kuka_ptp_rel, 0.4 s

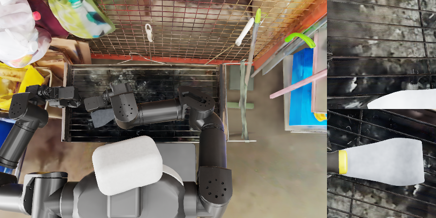R joints -63 -6 88 -108 24 83 89, 308 89 112, -11 11 -99, 96 28 -7, 31. L joints 1 56 -12 -114 -14 25 -78, 354 285 56, 0 -38 -92, -100 0 0, 3. Camera 147 -92 1361, 13 0 -99, 0 -100 0

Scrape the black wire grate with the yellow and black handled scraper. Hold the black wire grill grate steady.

R: PTP_REL {A1 -1.11, A2 -0.15, A3 0.32, A4 -0.95, A5 -3.47, A6 1.42, A7 -2.84}
R: GRIP(0.0)
L: GRIP(0.0)
